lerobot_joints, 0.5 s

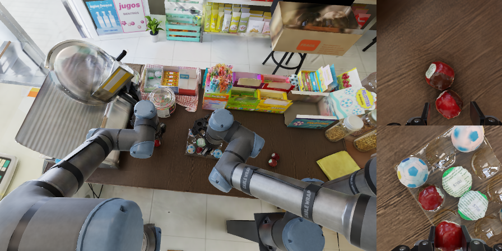R joints -37 -94 -128 -48 90 5, 360 -77 62, 0 1 -100, 74 -67 0, 33. L joints -94 -97 -129 -44 90 -52, 416 179 38, 0 0 -100, 74 -67 0, 52. Camera 67 48 939, 43 -3 -90, -3 -100 2
{"right_j1.pos": -36.7, "right_j2.pos": -94.1, "right_j3.pos": -127.8, "right_j4.pos": -47.9, "right_j5.pos": 90.1, "right_j6.pos": 5.0, "right_grip.pos": 38, "left_j1.pos": -93.8, "left_j2.pos": -97.3, "left_j3.pos": -128.8, "left_j4.pos": -44.0, "left_j5.pos": 90.0, "left_j6.pos": -51.8, "left_grip.pos": 59}

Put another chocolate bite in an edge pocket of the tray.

{"right_j1.pos": -36.5, "right_j2.pos": -95.8, "right_j3.pos": -128.8, "right_j4.pos": -45.6, "right_j5.pos": 89.9, "right_j6.pos": 5.2, "right_grip.pos": 53, "left_j1.pos": -93.8, "left_j2.pos": -99.6, "left_j3.pos": -129.9, "left_j4.pos": -40.6, "left_j5.pos": 90.0, "left_j6.pos": -51.9, "left_grip.pos": 21}
